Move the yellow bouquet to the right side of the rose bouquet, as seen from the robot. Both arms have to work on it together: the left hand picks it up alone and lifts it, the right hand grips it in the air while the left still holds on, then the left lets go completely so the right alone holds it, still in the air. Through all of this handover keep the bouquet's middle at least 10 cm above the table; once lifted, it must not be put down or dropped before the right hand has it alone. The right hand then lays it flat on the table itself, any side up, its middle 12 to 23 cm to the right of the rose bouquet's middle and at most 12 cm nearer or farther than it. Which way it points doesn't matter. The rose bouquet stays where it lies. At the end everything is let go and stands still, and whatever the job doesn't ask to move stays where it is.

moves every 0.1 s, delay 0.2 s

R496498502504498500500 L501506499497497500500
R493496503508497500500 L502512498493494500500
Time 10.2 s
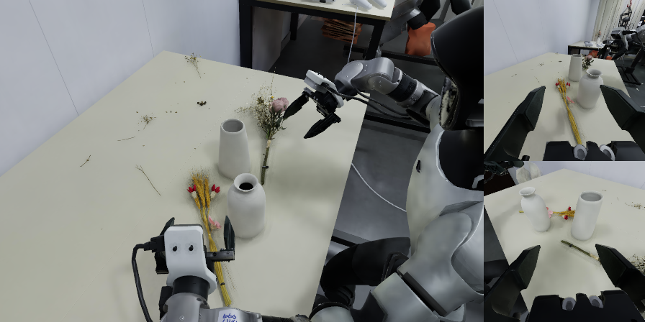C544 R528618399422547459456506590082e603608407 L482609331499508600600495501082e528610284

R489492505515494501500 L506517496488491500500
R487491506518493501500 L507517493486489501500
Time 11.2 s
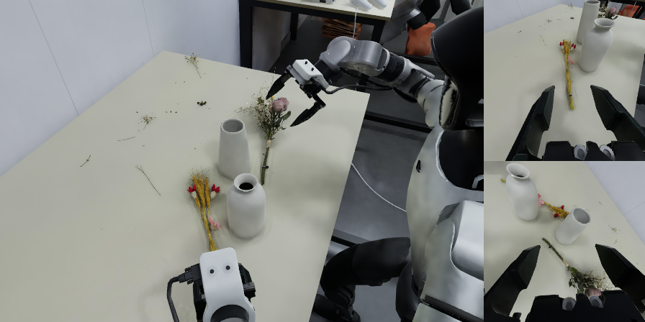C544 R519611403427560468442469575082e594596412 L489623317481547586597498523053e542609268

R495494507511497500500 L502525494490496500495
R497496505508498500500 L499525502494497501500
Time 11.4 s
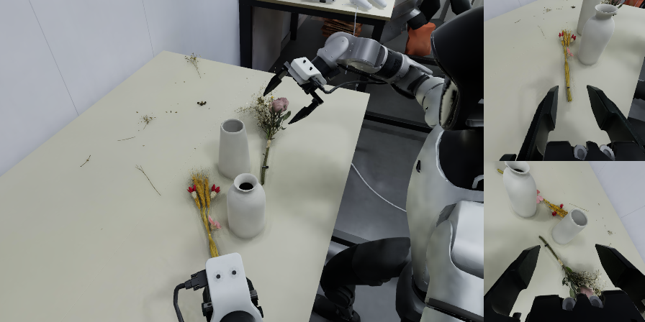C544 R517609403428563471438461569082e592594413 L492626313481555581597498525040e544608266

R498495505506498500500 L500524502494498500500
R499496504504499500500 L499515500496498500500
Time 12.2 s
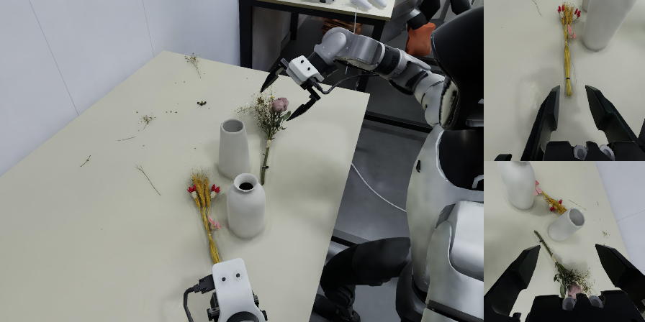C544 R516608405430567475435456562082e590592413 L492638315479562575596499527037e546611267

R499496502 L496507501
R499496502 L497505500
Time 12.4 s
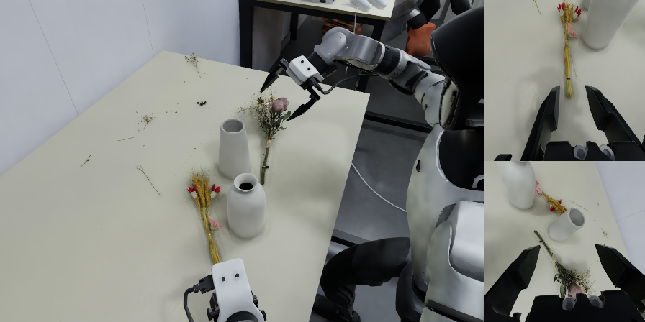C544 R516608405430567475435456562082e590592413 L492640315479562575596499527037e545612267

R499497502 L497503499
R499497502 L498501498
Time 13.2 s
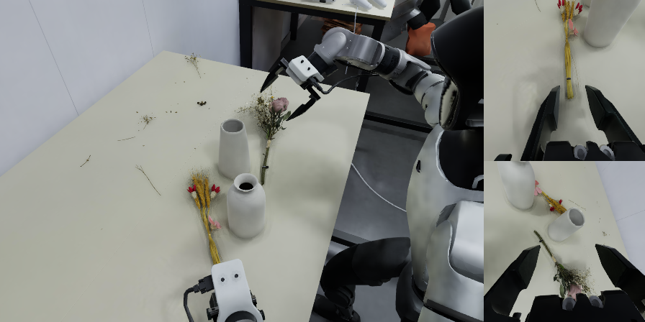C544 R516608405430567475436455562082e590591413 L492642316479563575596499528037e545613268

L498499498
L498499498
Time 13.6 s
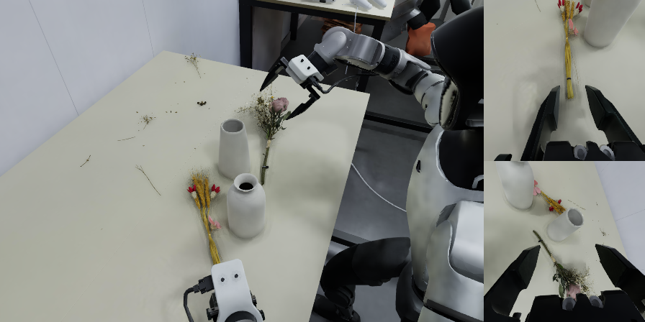C544 R516607405429567476436455562082e590591413 L492642316479563575596500528037e545613268

hold
hold
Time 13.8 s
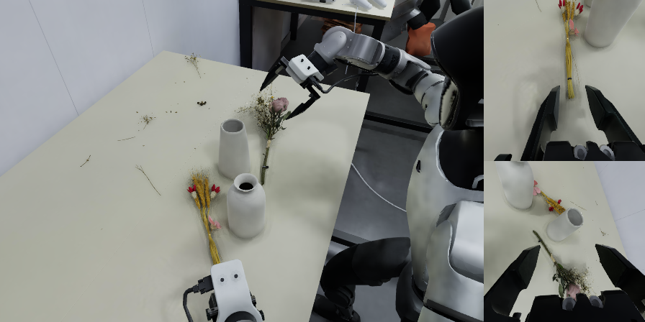C544 R516607405429566476436455562082e590591413 L491641316478563575596500528037e545613268

hold
hold
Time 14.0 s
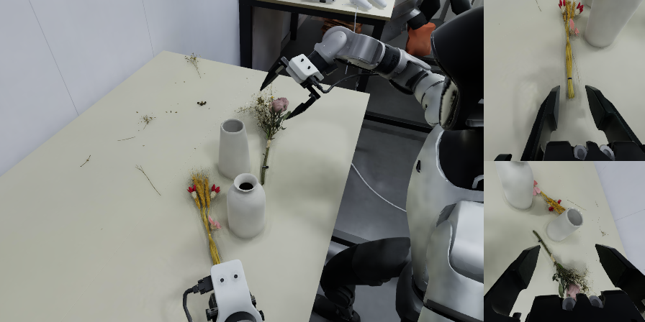C544 R516607405429566476436455562082e590591413 L491641316478563575596500528037e545613268

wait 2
L498509505500499500500
L496518510500498500500
L496523512
L497522510
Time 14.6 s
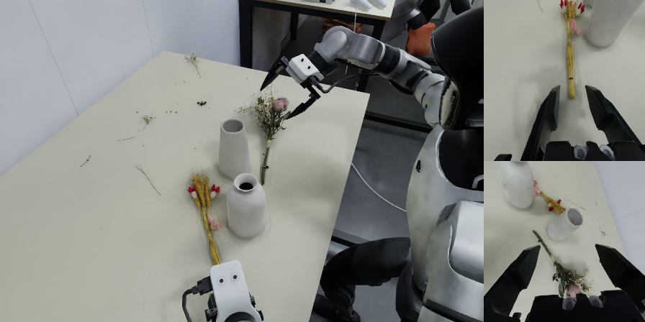C544 R516607405429566476436455562082e590591413 L491643317477562575596500529037e545614269

L498517507
L498513506
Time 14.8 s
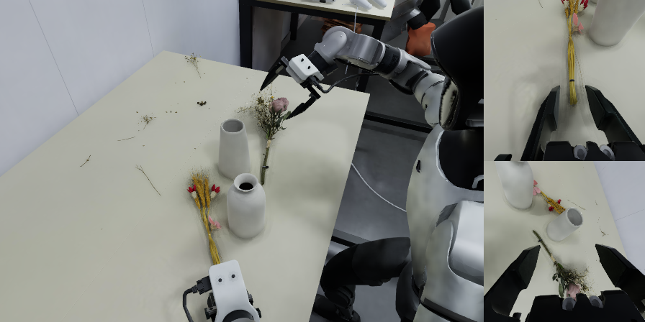C544 R516607405429566476436455562082e590591413 L490647319476562575595500530037e545616271

L499508504500500500487
L500505503500500500487
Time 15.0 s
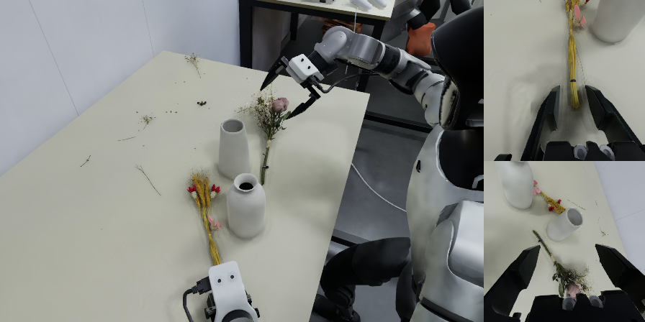C544 R516607405429566476436455562082e590591413 L489649320476562574595500531037e544617272

L501504502500501500480
L501505501499500500487
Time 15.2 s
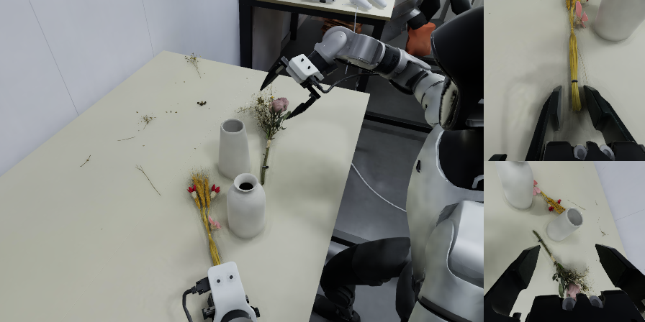C544 R516607405429566476436455562082e590591413 L489650320476562575595500531029e544617273

L501505500499500499481
L502504500499500499487
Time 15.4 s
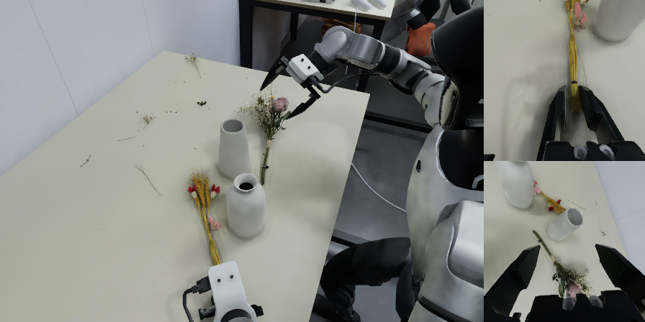C544 R516607405429566476436455562082e590591413 L489650320476562575595501530020e544617273

L502504499499500498492
L502504499499500498493
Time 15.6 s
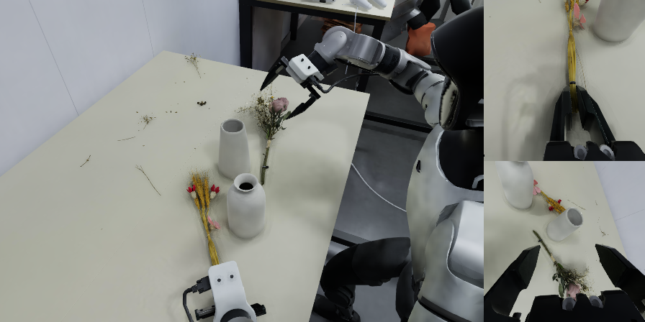C544 R516607405429566476436455562082e590591413 L489650321475561575595501530008e544618273

L502504499499500498493
R499498501503499500500 L501495499
R498497502505498500500 L501485499
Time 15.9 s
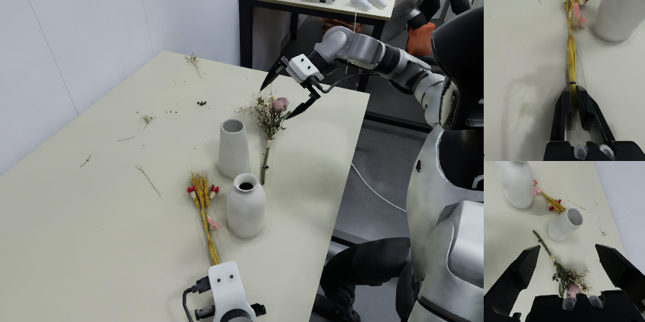C544 R516607405429566476436455562082e590591413 L489650321476561575595501530008e544618273

R496495503508497501500 L497472505500500499493
R496496504510497500500 L493462513503501501493
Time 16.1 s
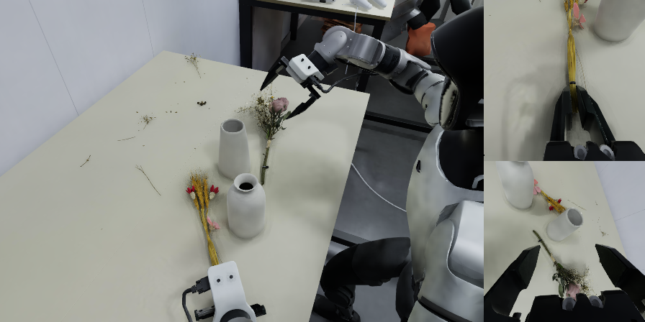C544 R516607405429567476436454561082e590591413 L489650320476562574595501530008e544617273

R496497504508497500500 L493467515504501501493
R497497504508498500500 L492472519504502501493
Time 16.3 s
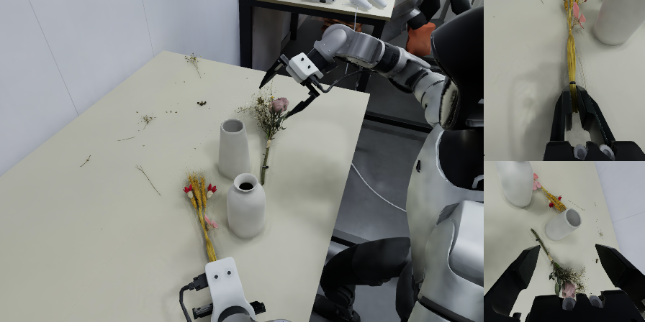C544 R515606405429567478435451558082e590590413 L488645320476563574595501531008e543615272

R497497503507497500500 L489472524504502502493
R497496503508497500500 L487471529504503502493
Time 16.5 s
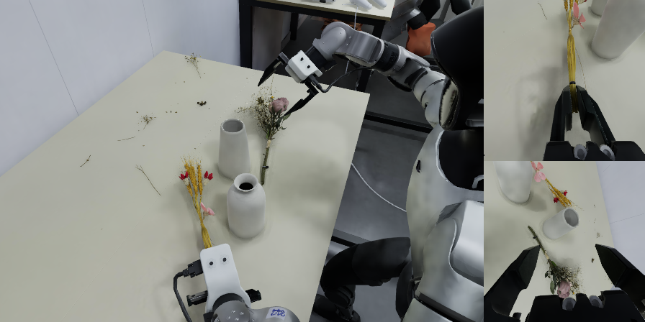C544 R515605406430568480434448554082e589589413 L486641322475562575595501531008e541614272

R496496503508497500493 L489476530503503501493
R497496504509497500493 L491478533503504501493
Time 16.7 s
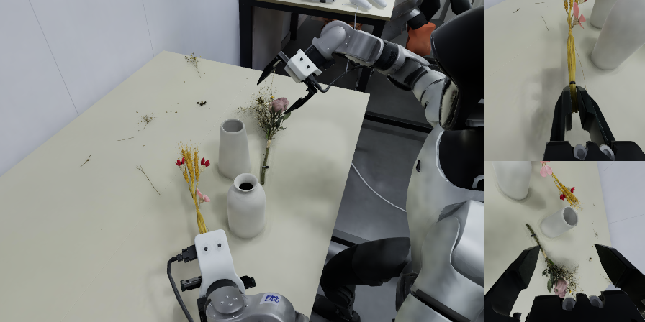C544 R515605407430569481434446552082e589589413 L484636326475559577595502530008e538613274

R496496504509497500494 L493479534503504502493
R496496504509497500494 L495481534502504502493
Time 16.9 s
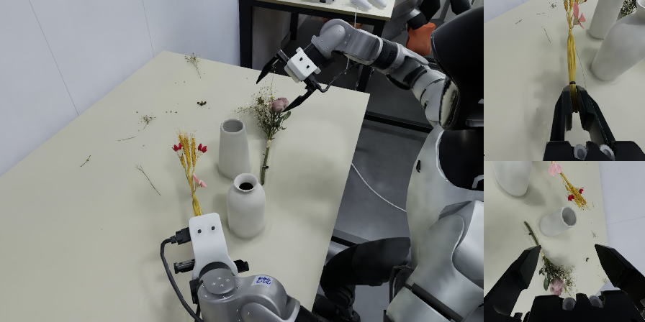C544 R514603407430570483432443547079e588588413 L481630333476557579596503528008e533611278

R496496504508497500495 L497481535501504502493
R497496503508497499500 L498481536500505503493
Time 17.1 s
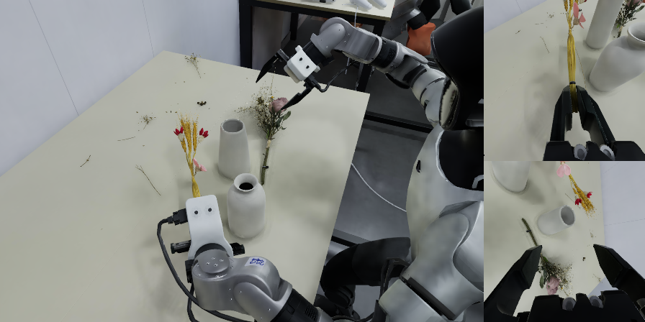C544 R513603408430570486432441542075e587587413 L480626339478554581597503525008e529610282

R496495503508497500494 L501482536500506503493
R496495502509497500494 L504482537499506503493
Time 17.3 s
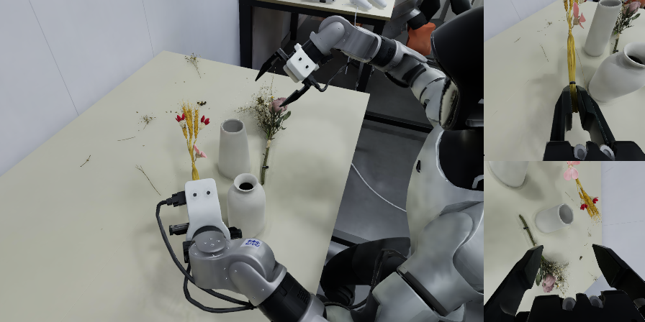C544 R513602408430571488431439538073e587587413 L480622345479553582597504522008e527609286

R496496502508497500500 L506482537499506503493
R496496502508497500494 L508482537498506504493
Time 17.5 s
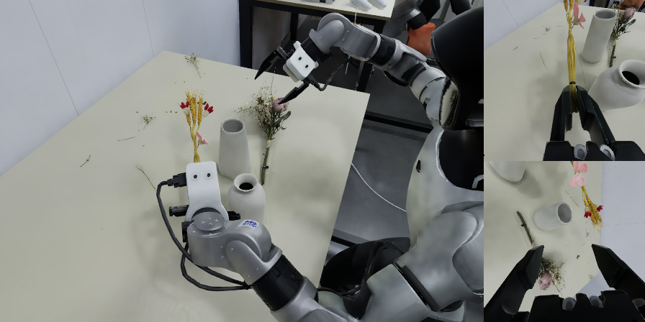C544 R512601409431571490430437534070e586586413 L480619351481552583598506519008e524607290

R496496502508497500495 L510483537497506504493
R496495502508497500500 L512484537496507504493
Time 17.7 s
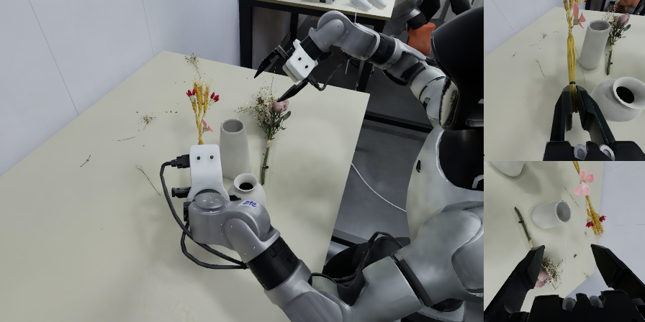C544 R512600410431572492430435530067e585585413 L481616358483552583599508515008e522605294

R496495502508497500495 L514486537496506504493
R495494502508497500495 L516489537495506504493
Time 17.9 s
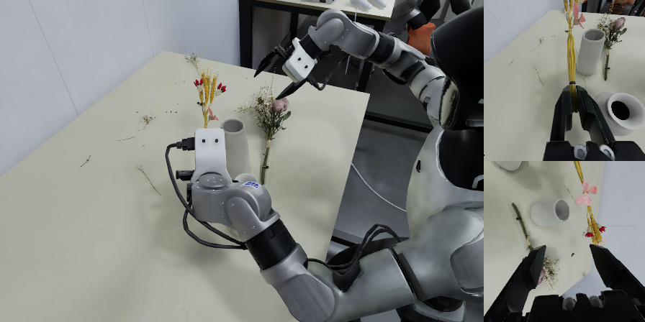C544 R512599410431572494430434527065e585585413 L482613363485553583599509512008e521604298

R495495501508497499500 L518489537495506505493
R496495501508497499500 L518491536494505505493
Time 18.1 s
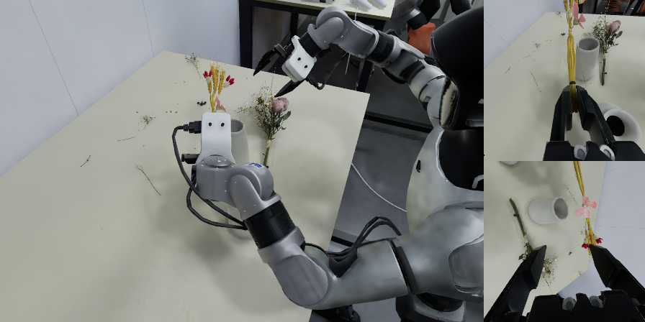C544 R511598411431572497429433521062e584584413 L485611371488555583599512507008e519601304

R497496502508497499500 L518493532494504505493
R497496501507497500500 L516494528495503505493
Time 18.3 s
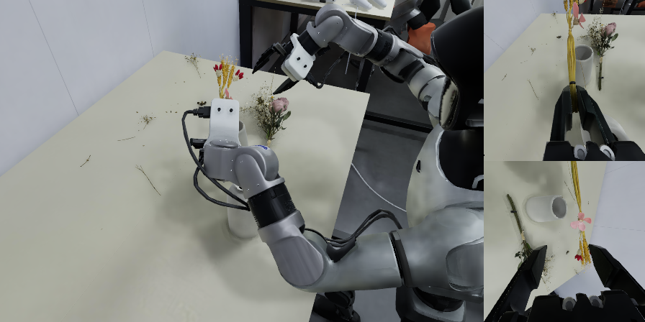C544 R510597411431572498429432518061e583584412 L488609376489556582599513504008e519599307

R496496501506498500500 L513494522496502505493
R497497500504498500500 L508494516497502504493
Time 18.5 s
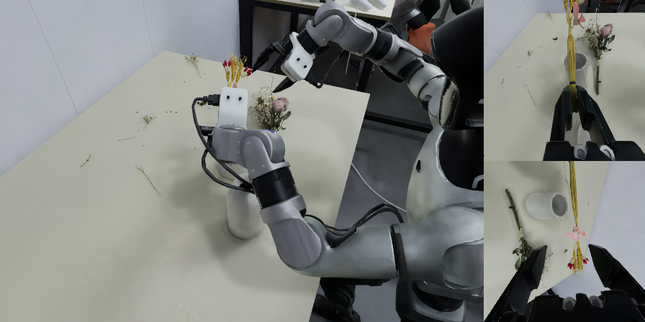C544 R510596411431573501428432513061e583583412 L492608383491559580599516500008e519597313

R497498500503499500500 L507494513498502503493
R498498500 L507494512498501503493
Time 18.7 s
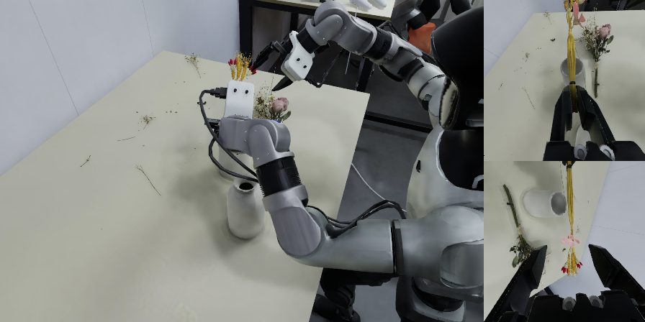C544 R510596412431573502428431510061e582583412 L494608385491560579599517499008e520596316

R498497499502499500500 L509493512499502504493
R498498499 L507493510499501504493
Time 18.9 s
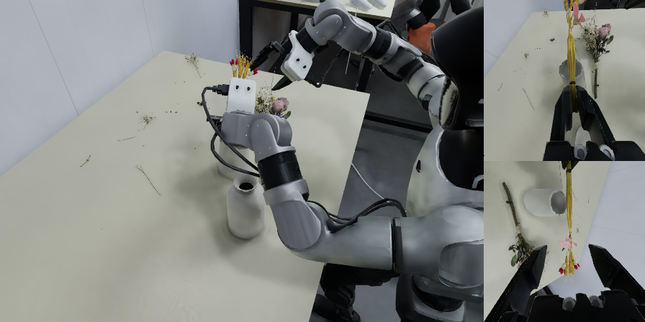C544 R510595412431573503428431508061e582583412 L495608388491562578598517498008e520595318

R497498499502499500500 L506493509499501504493
R497498499502499501500e500494500 L506492510499502504493
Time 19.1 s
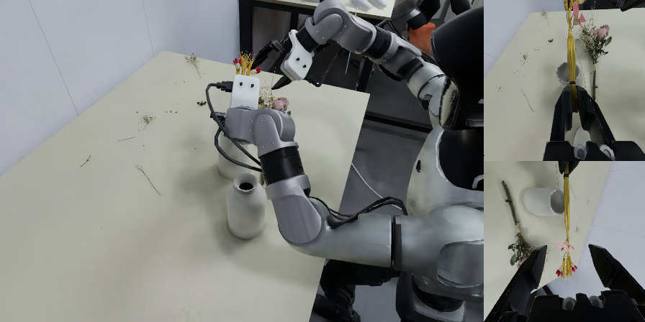C544 R509595412431573504428431508061e582582412 L496608389491562578598518497008e520594319

R497498499503499501500e501494500 L506493510499502503493
R498499499 L505494509499502503493
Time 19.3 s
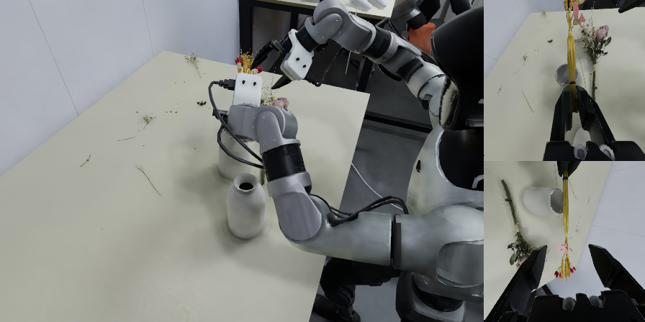C544 R509595412431573505428431506061e582582412 L497608390490563577598519497008e521594320

R498500496 L504494507500501503493
R498499497 L502494504500501503493
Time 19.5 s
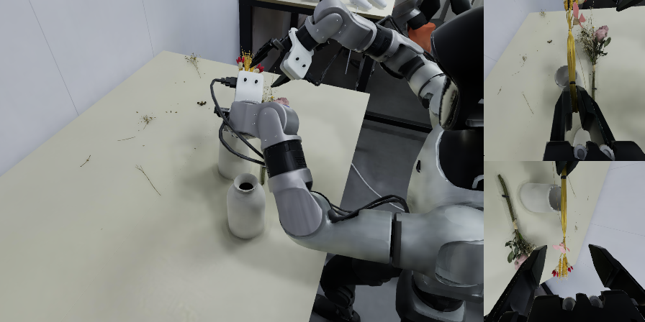C544 R509594413431572507428431505061e582581412 L498607391491563577598519496008e521593321

R498499497 L502493504500501503493
R498498498 L502493503500501503493
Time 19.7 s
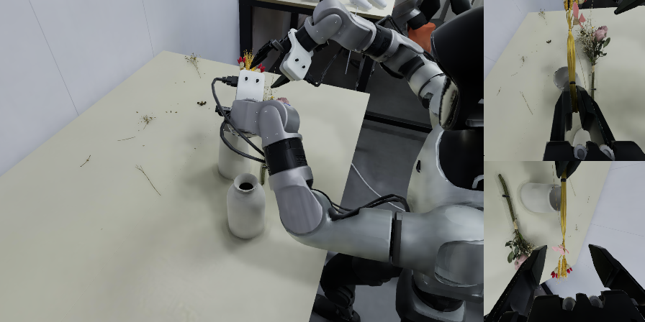C544 R509595413432573506428431505061e582581412 L498608392491564576598519496008e521593322

R499498498 L502494503
R499498497 L502494503
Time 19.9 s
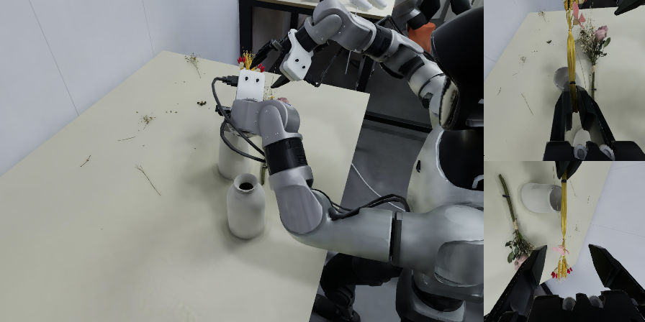C544 R509595413431573506428431505061e582581412 L498607392490564576598519496008e521593322

R499498497 L502494503501501503493
R498499497 L502493503501501503493
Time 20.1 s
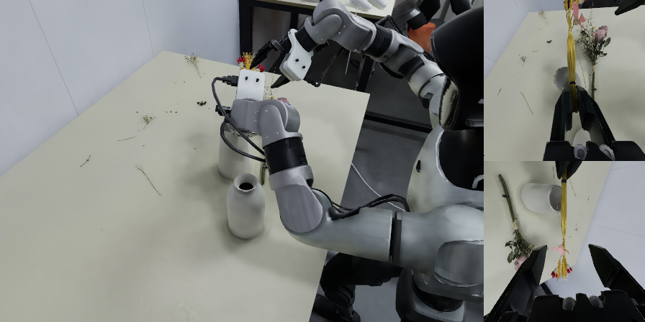C544 R509595413431573506428431505061e582581412 L498607392490564576598519496008e521593322

R498499498 L502493503501501503493
R498499498 L502494503
R498499498 L502494503
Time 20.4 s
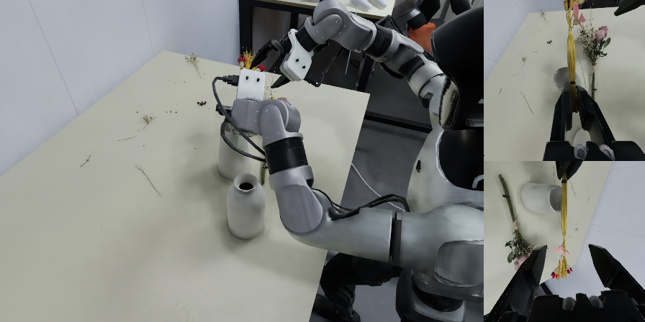C544 R509595413431573506428431505061e582581412 L498607392490564576598520496008e521593322

R498499498 L502494503
R498499497 L502494503
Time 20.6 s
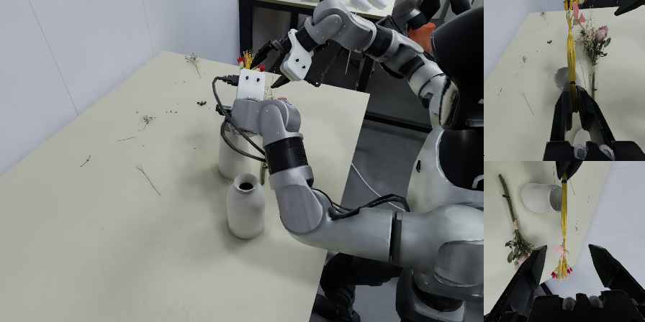C544 R509595413431572506428431505061e582581412 L498607392490564576598520496008e521593322

R499499497 L502495503
R499498498 L502494503
R499498498 L502494503
R499499498 L502494503
R499499498 L502495503
R499498498 L502494503
R499499498 L502495503
R499499499 L501495502
R499498498 L501495503
R499499499 L502495502
R499499498 L501495502
R499499499 L501495502
R499498499 L501495502
R499499499 L501495502
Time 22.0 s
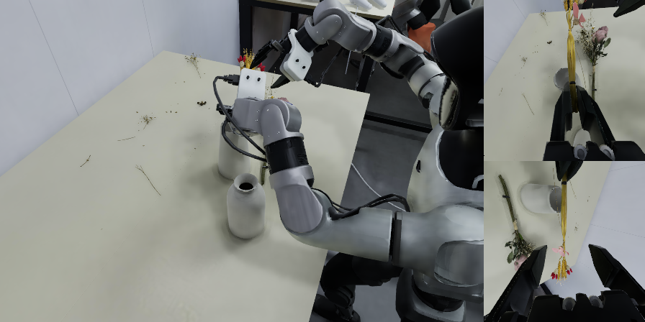C544 R509595412431572506428431504061e582581412 L498607392490564577598521496008e521593322

R491508498 L501495502
R484518497499500500500 L501495502
R480524498499501500485 L501495502
R483523502499502500485 L501496502
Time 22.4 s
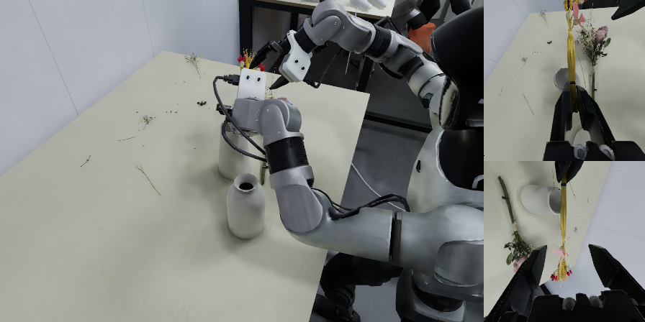C544 R507596411431572505428431504061e581582412 L498607392490563577598521496008e521593322

R486518503500502500491 L501498501
R488514502
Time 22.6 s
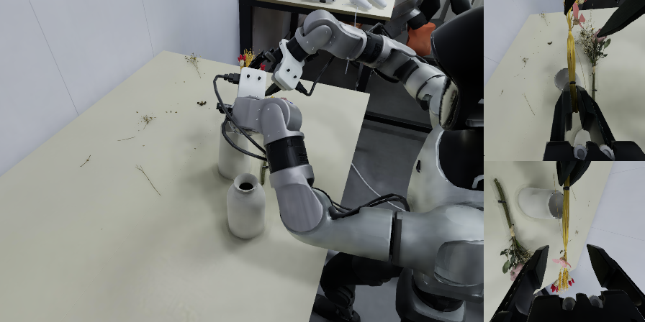C544 R504600411431572504428431505052e579583411 L498606392489563577598521496008e521593322

R492509501
R493507500
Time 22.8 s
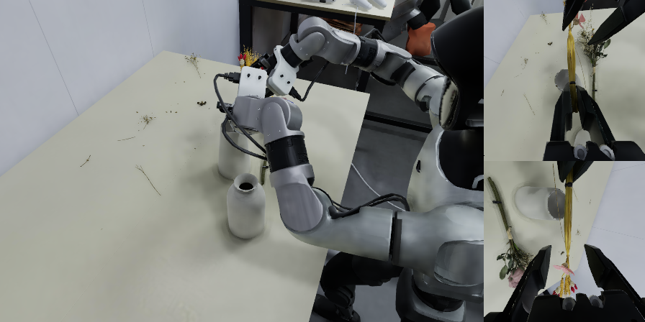C544 R502603411431573504428431507048e577585411 L498606393489563577598522496008e521593322

R494506500
R493507499500500500500
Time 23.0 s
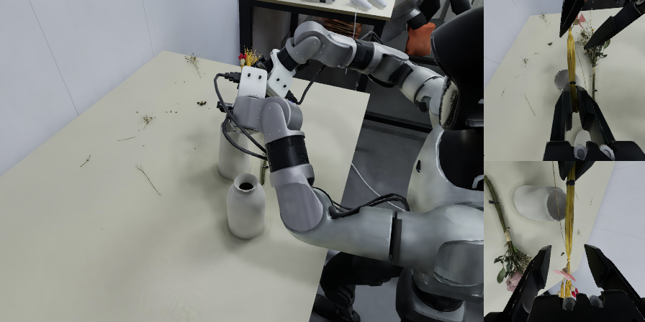C544 R501605411431573505428431507048e576586411 L498606393489563577597522496008e521593322

R493507500
R494506500
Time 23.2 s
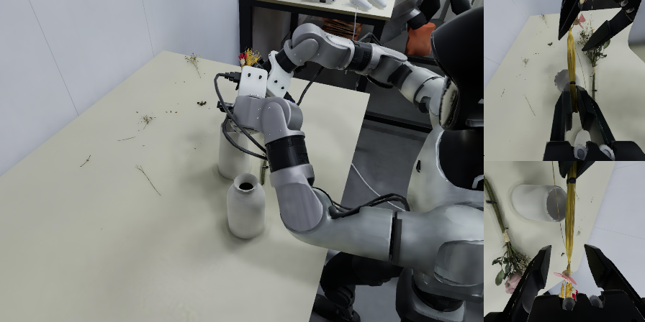C544 R500606411432573505428431507048e575586410 L498606393489563577597522496008e521593322

R495505500
R495505499500500501500
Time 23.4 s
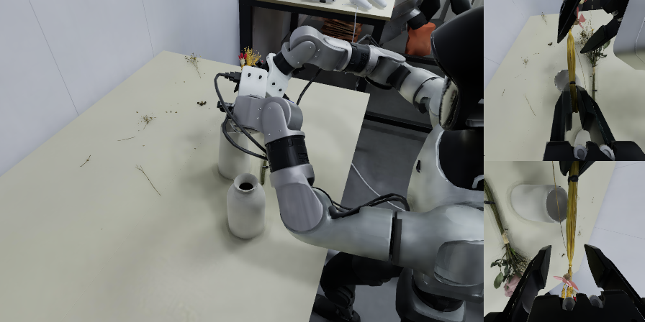C544 R499607412432573505427432507048e575587410 L498606393489563577597522496008e521593322

R496503499500500501460
R497501499500500501460
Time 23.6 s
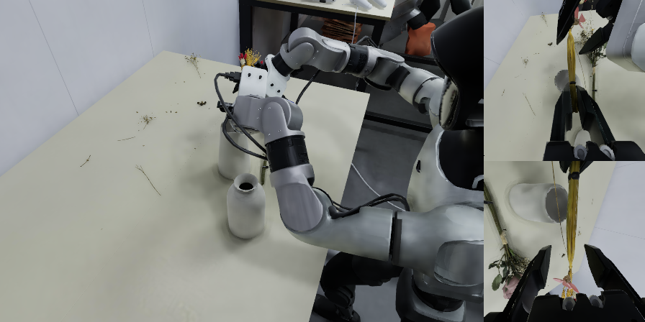C544 R498608412432573505428431508048e574587410 L498606393489563577597522496008e521593322

R498499499500500500465
R499500499500500500484
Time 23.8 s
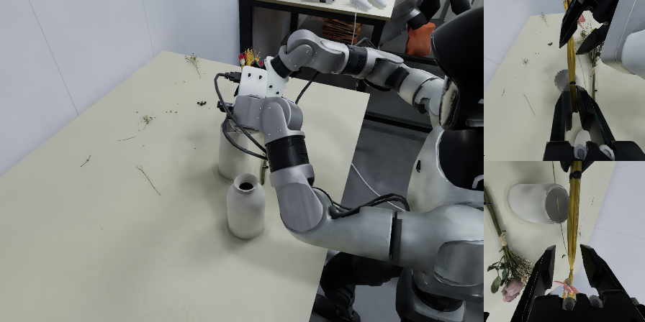C544 R498609412431572505428431508025e574587410 L498606393489563577597522496008e521593322

R500501498500500499493 L498498500
R500501498501500499493 L499498500
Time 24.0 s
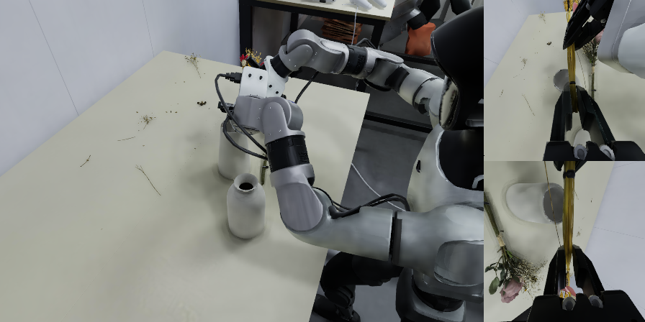C544 R497609412431572505429431508008e574587410 L499606393490564577598522495008e521593322

R500501498501500499493 L499498500
R500501498 L498498500
